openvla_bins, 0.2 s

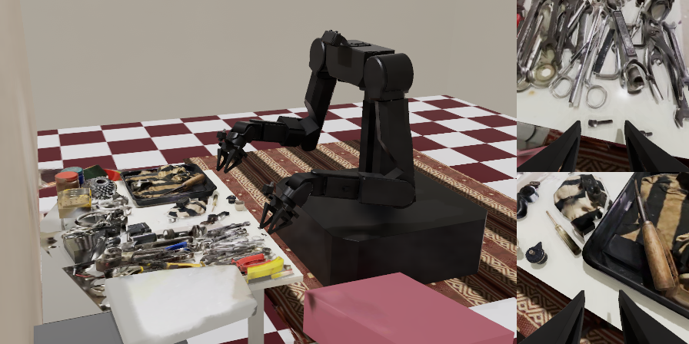R -130 -11 2140, -45 85 -28, -77 -21 60, 34. L 26 170 1804, -62 78 -11, -52 -30 80, 43. Camera 803, 0 -94 -34

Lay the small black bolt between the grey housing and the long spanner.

128 128 128 128 128 128 87 111 109 130 133 137 117 113
